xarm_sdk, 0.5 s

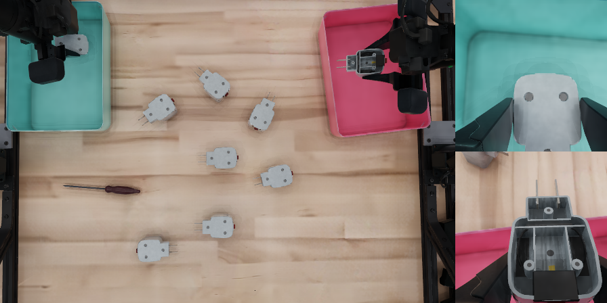R 169 -261 131, 4 59 -81, 100 -1 5, 42. L 239 291 52, 3 -31 -95, -100 -10 0, 41. Camera -3 3 700, 4 -2 -100, -1 -100 2
right.set_servo_cartesian([169.4, -261.3, 131.5, 176.8, -36.0, 91.3])
right.set_gripper_position(444)
left.set_servo_cartesian([239.0, 290.9, 52.5, -179.9, -18.1, -84.4])
left.set_gripper_position(439)

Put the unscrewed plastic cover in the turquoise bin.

right.set_servo_cartesian([242.1, -282.1, 85.9, 177.9, -32.3, 97.9])
right.set_gripper_position(370)
left.set_servo_cartesian([238.7, 290.5, 30.4, -179.8, -18.2, -84.3])
left.set_gripper_position(366)
